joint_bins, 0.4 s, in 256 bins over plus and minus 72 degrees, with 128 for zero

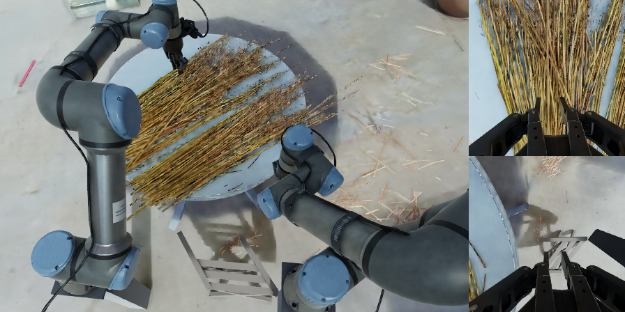R joints -52 -79 -144 -47 90 93, 321 -263 68, 0 0 -100, -82 -57 0, 21. L joints -94 -130 -62 -78 90 39, 747 167 159, 0 0 -100, -69 -72 0, 30. Camera -173 -137 1090, 51 4 -86, 9 -100 0

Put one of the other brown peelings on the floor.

148 111 141 132 128 148 60 128 128 128 128 128 128 88
